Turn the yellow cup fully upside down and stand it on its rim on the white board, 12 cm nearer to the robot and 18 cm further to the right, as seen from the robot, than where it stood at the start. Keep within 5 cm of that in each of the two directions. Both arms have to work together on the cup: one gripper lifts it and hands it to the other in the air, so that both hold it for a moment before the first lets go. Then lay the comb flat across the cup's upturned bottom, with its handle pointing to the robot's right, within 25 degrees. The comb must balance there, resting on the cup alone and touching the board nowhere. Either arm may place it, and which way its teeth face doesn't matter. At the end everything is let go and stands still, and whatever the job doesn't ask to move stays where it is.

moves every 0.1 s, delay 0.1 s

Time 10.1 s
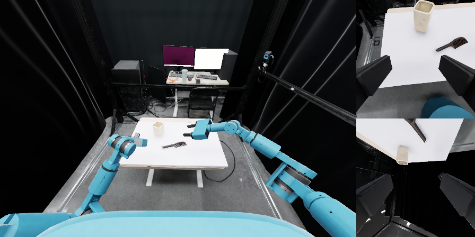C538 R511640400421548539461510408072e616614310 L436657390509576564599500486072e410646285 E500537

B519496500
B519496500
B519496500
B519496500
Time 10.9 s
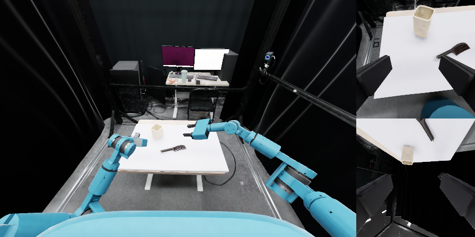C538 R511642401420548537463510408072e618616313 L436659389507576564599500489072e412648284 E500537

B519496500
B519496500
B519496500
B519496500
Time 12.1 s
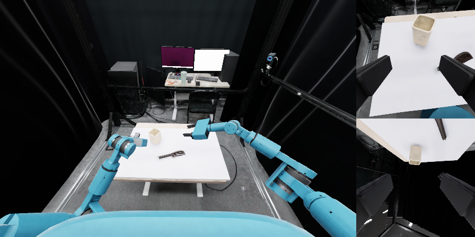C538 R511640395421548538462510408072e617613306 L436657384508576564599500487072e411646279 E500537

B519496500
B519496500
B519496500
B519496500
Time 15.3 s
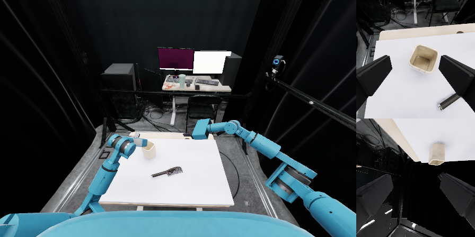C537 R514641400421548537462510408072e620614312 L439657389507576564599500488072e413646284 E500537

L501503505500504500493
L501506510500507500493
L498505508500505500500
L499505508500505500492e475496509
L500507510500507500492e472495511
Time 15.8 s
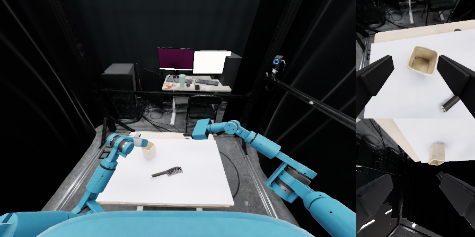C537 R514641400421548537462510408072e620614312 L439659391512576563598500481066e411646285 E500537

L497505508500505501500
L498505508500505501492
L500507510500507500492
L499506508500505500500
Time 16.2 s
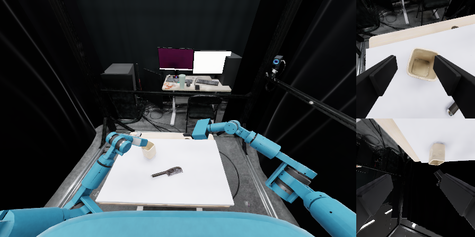C537 R514641400421548537462510408072e620614312 L440662395519576562595500470054e401644289 E500537

L499506507500505500492
L499508509500507500493
L498506507500505501500
L499507506500505501492
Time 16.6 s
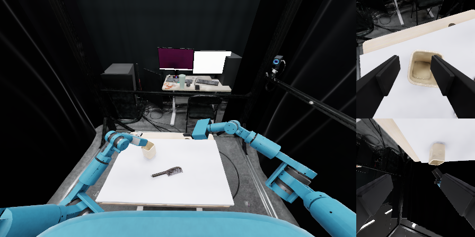C537 R514641400421548537462510408072e620614312 L440665399525576560592500462046e397642291 E500537

L500510508500507500492
L499508506499505500500
L499508504499505500493
L499511505500506500493
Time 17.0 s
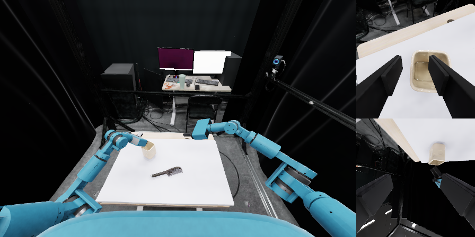C537 R514641400421548537462510408072e620614312 L440669401530577557589500454037e393640293 E500537

L498509504500504500500
L499509502
L500512502
L500510501
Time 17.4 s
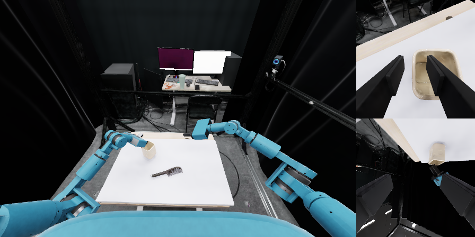C537 R514641400421548537462510408072e620614312 L440672403533577555586500449033e391639294 E500537

L500510500
L500512500
L500510500
L500509500
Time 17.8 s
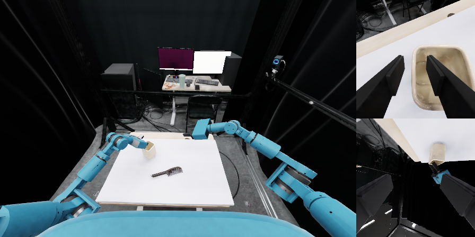C537 R514641400421548537462510408072e620614312 L440676403533577555586500449033e391640293 E500537

L500510500
L500510500
L500506500
L500504500
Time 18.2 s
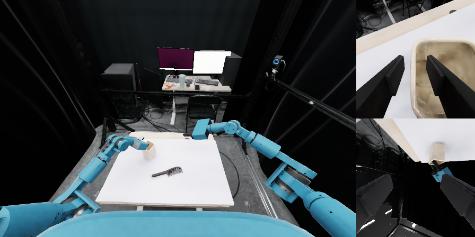C537 R514641400421548537462510408072e620614312 L440680403533577555586500449033e392641292 E500537

L500505500
L500503500500500500467
L500501500500500500467
L500500500500500500480
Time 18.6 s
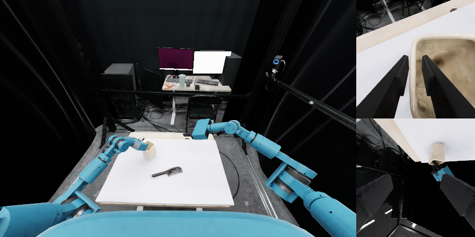C537 R514641400421548537462510408072e620614312 L440682404533577555586500449013e392641292 E500537

L500500500500500500494
L500500500500500500494
L500501500500500500494
L500495500
L500488500
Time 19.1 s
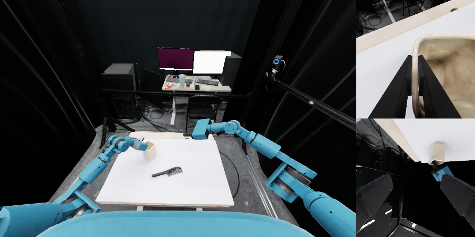C537 R514641400421548537462510408072e620614312 L440682403532577555586500449006e392641292 E500537

L500489500
L500489501
L500487501
L500488500
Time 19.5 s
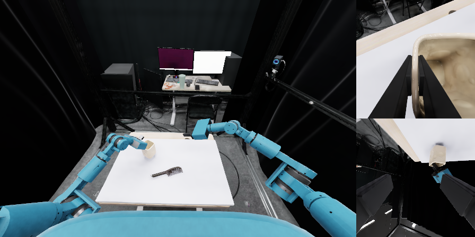C537 R514641400421548537462510408072e620614312 L439678403532577555586500449006e392640292 E500537

L500495500
hold
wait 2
L511498501500499499494e507500502
L542493503499497496494e526499506
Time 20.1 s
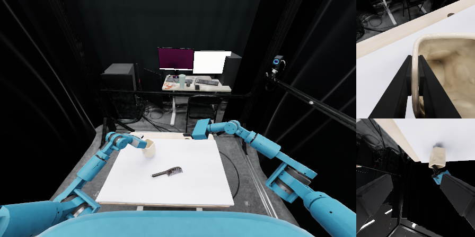C537 R514641400421548537462510408072e620614312 L439675403532577555586500449006e391640293 E500537

L576484504499495492494e548496510
L597473503500494489494e561492511
L602464500501495489494e562488510
L588462497501496490494e554486507
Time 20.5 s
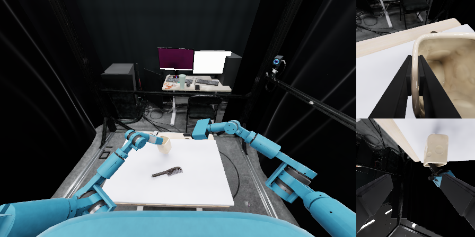C537 R514641400421548537462510408072e620614312 L473667404537573557590488457006e411637297 E500537

L556472497501498494494e534490504
L522489498e513496501
L504498499
hold
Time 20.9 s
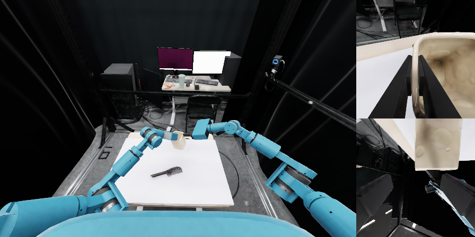C538 R510640400421548537462510408072e616614312 L490657403541570559590482459006e422633298 E500537

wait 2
R495502502499501501486
R490505505499501501486
R493504503500500500495
R493503503500500500486
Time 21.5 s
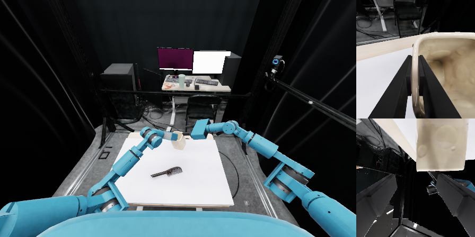C538 R509642401421548538461508408059e614614312 L490657403541570559590482459006e422633298 E500537

R490505505500501500486
R492503503500501500495e487507499
R493503503500500501486e486507498
R491505503499500501486
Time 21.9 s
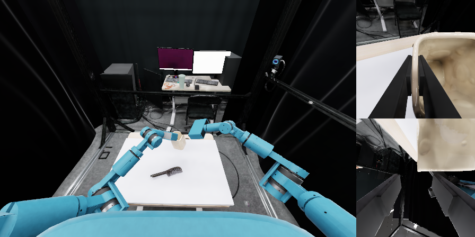C538 R506642403421548539460509409047e610615312 L490657403541570559590482459006e422633298 E500537

R492505503499500500494
R493504503500500500490
R493504503500501500491
R494504503
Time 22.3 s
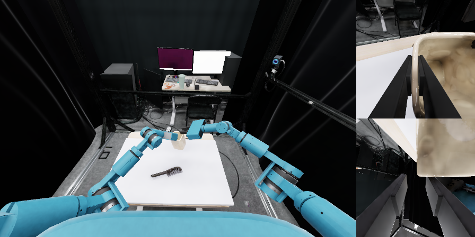C538 R503645404421548539460508409027e605615313 L490657403541570559590482459006e422633298 E500537

R495504502e489505498
R495503502e489505498
R494503501
R496503502
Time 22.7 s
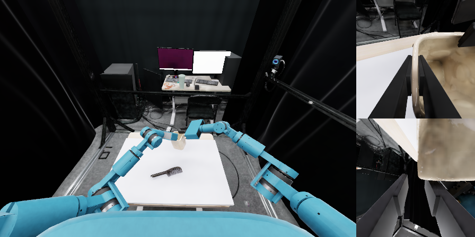C538 R501646406421547539459508409025e602616313 L490657403541570559590482459006e422633298 E500537

R496502502
R496502501
R497502501
R498502501
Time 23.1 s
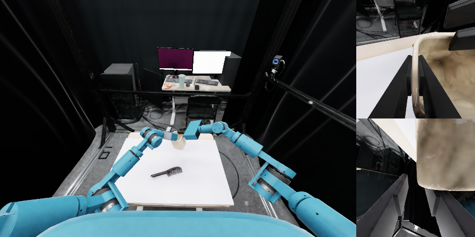C538 R499648406421548539459508409025e600616313 L490657403541570559590482459006e422633298 E500537

R498501501
R498501501e492504498
R497501501e492505497
R497501500
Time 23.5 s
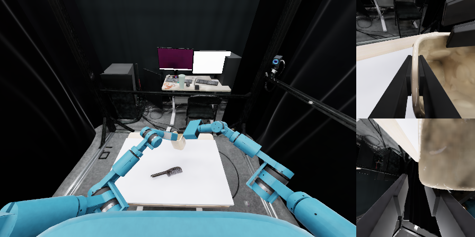C538 R498647407421548539459508409025e598616313 L490658403541570559590482459006e422633298 E500537

R498502500
R498502501
R498502501
R498501501
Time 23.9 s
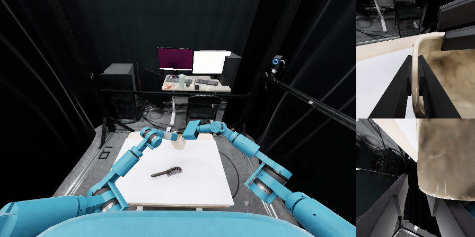C538 R497649407421548539460508409025e596617312 L490658403541570559590482459006e422633298 E500537

R498501501
R498501501
R498501501
R499502501
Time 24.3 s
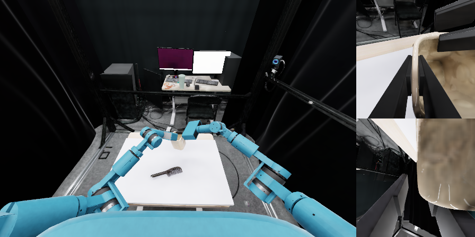C538 R496649407421548539459508409025e595617313 L490658403541570559590482459006e422633298 E500537

R499502500
R499500500500500500475
R500500500500500500475
R500501500500500500488
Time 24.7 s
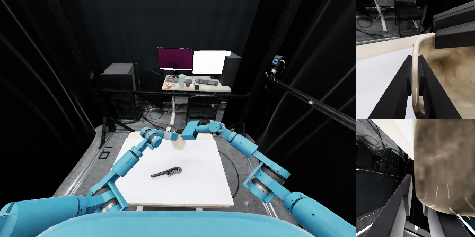C538 R495649407421548539460507409009e594616313 L489657403540570559590482460006e422633298 E500537

R500500500500500500494
R500500500500500500494
R500501500500500500494
R500500500
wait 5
L500501500500500500514
L500501500500500500514
L500500500500499499508
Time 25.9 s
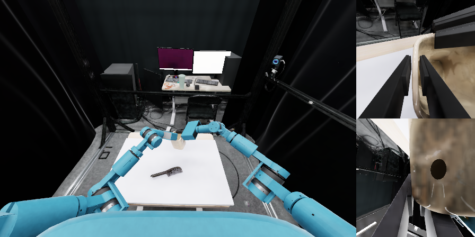C538 R496650407421548539460508409007e594616313 L489657403540569560590482460016e422633298 E500537

hold
hold
hold
L497496497
L495492493
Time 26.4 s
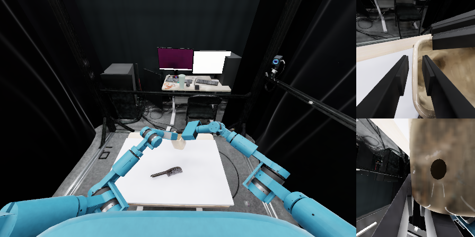C538 R496650407421548539460508409007e594616313 L490656403541569560590482460020e421633299 E500537

L496493494e480499508
L496493494e474497511
L492492494
L495493494
